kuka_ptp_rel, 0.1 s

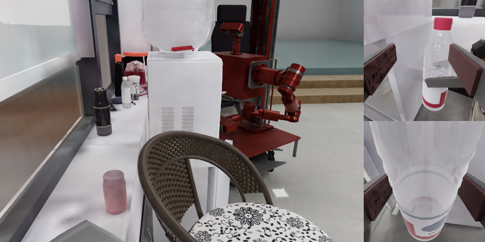R joints -15 112 -70 -86 -40 60 157, 362 43 311, 32 89 -32, 93 -36 -5, 60. L joints -36 -108 161 -113 -52 -43 109, 285 76 397, 99 -7 -12, -8 -100 -1, 59. Camera 1178 1181 969, -53 -78 -34, -83 56 0

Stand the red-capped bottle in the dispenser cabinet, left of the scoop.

R: PTP_REL {A1 -1.02, A2 0.26, A3 -0.04, A4 2.21, A5 -2.94, A6 -2.07, A7 0.99}
R: GRIP(42.7)
L: GRIP(58.3)
